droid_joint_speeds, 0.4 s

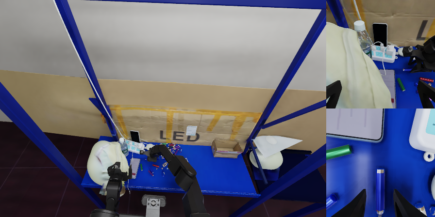R joints -59 -6 63 -31 -21 53 39, 534 102 33, 9 38 -92, 99 4 11, 35. L joints -5 -7 5 136 9 1 -64, 363 239 243, 92 0 -39, 0 -100 0, 99. Camera -91 -38 1270, 69 4 -72, 8 -100 2

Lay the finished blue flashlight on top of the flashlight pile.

[-0.04, -0.07, 0.09, 0.22, 0.11, 0.04, -0.26, 0.64, 0.00, 0.00, 0.00, 0.00, 0.00, 0.00, 0.00, 0.01]
